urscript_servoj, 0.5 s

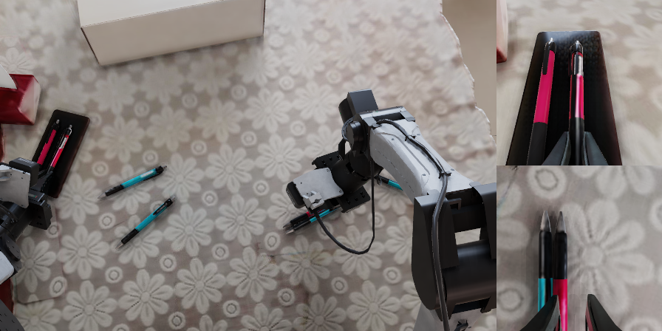R joints 3 117 75 -59 -28 -110, 318 -135 34, -18 46 -87, 93 36 0, 19. L joints 31 119 52 23 46 35, 436 351 26, 80 -36 -48, -41 -91 0, 10. Camera 99 18 951, 32 -4 -95, -14 -99 0
servoj([0.0513, 2.0339, 1.3110, -1.0219, -0.4893, -1.9268]) # right
rq_move(205) # right
servoj([0.5399, 2.0851, 0.9136, 0.3927, 0.8038, 0.6143]) # left
rq_move(229) # left

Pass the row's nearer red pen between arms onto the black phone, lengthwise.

servoj([0.0513, 2.0433, 1.3075, -1.0252, -0.4902, -1.9270]) # right
rq_move(207) # right
servoj([0.5399, 2.0432, 0.9168, 0.3582, 0.7963, 0.6018]) # left
rq_move(190) # left
